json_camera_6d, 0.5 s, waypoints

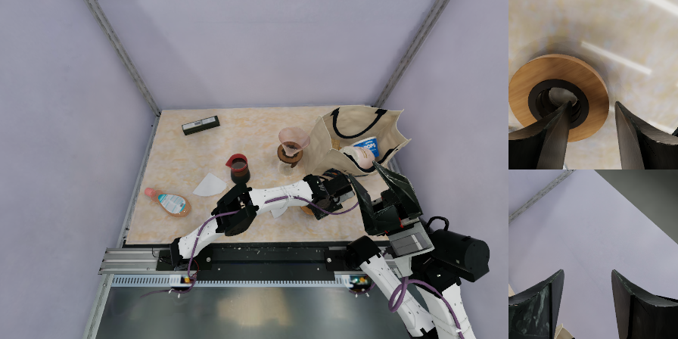R 226 12 442, -75 -63 -21, 60 -52 -60, 50. L 248 156 851, 40 30 87, 38 81 -46, 45. Camera 854, -3 -50 -87
{"right": {"position": [0.226, 0.012, 0.442], "rotation": [-0.268, 0.580, -0.769, 0.604, -0.521, -0.603], "gripper": 0.050}, "left": {"position": [0.248, 0.156, 0.851], "rotation": [0.836, -0.508, -0.208, 0.377, 0.806, -0.456], "gripper": 0.045}}

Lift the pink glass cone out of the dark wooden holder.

{"right": {"position": [0.224, 0.010, 0.453], "rotation": [-0.266, 0.539, -0.799, 0.598, -0.558, -0.575], "gripper": 0.050}, "left": {"position": [0.239, 0.098, 0.790], "rotation": [0.815, -0.488, -0.313, 0.353, 0.845, -0.401], "gripper": 0.046}}
